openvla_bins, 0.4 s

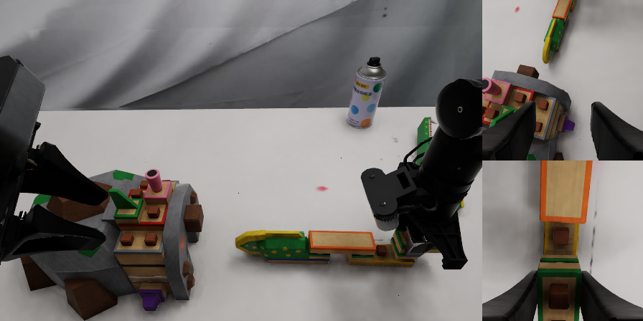R 247 116 472, 4 74 67, 3 -67 74, 31. L -145 51 304, 63 39 67, 23 73 -64, 43. Camera 471, -5 -73 -68

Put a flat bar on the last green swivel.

128 130 130 128 128 128 50 128 128 128 128 128 128 111
